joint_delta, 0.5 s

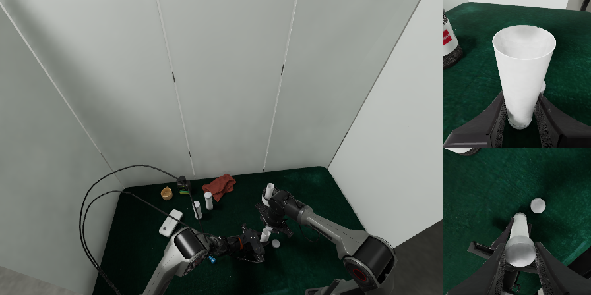R joints 32 90 -61 -3 63 85, 252 -165 160, 7 0 -100, -78 -62 -5, 34. L joints -54 132 -59 28 -45 -11, 244 -151 47, 25 -86 -43, -96 -28 0, 31. Camera -80 37 975, 70 -4 -71, -8 -100 -3

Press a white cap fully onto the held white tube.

R511537487522511530466 L500500500500500500469
